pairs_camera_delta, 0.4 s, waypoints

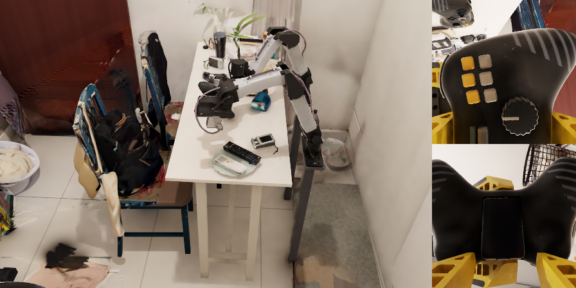R 13 -196 1742, -46 51 -73, -14 77 63, 48. L -19 -176 1710, -26 -28 92, -96 1 -27, 68. Camera 1203, -1 -76 -65

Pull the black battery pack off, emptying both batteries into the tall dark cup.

R: position x=-11 y=-7 z=-6 rotation rx=-1.3 ry=+2.5 rz=+2.5 grip=+1 | L: position x=+3 y=-8 z=+7 rotation rx=+0.4 ry=+1.1 rz=+0.8 grip=-22
